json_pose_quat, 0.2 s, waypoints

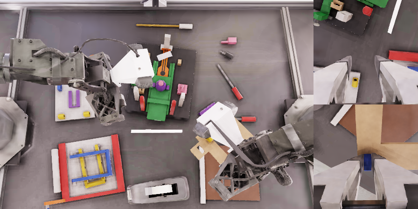R -122 -167 187, -7 0 -100, 65 -76 -5, 8. L 55 96 162, 9 -21 -97, -97 -25 -3, 27. Camera -161 14 798, 30 -2 -96, -1 -100 1
{"right": {"position": [-0.122, -0.167, 0.187], "rotation": [0.012, -0.938, -0.346, 0.035], "gripper": 0.008}, "left": {"position": [0.055, 0.096, 0.162], "rotation": [0.059, 0.784, -0.610, 0.101], "gripper": 0.027}}

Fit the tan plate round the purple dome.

{"right": {"position": [-0.111, -0.161, 0.202], "rotation": [0.016, -0.925, -0.378, 0.037], "gripper": 0.000}, "left": {"position": [0.030, 0.112, 0.161], "rotation": [0.042, 0.778, -0.622, 0.081], "gripper": 0.026}}
